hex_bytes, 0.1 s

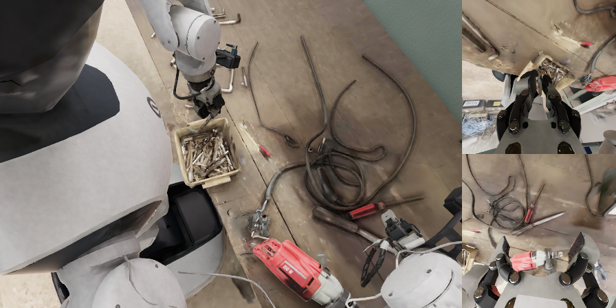R 334 555 30, 44 82 36, 65 -1 -76, 120. L -45 680 348, 13 98 -17, 81 -20 -55, 7. Camera 775, 0 94 33, 100 0 0

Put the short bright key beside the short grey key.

8008008008008008000008307C47F17F58087D8FFF
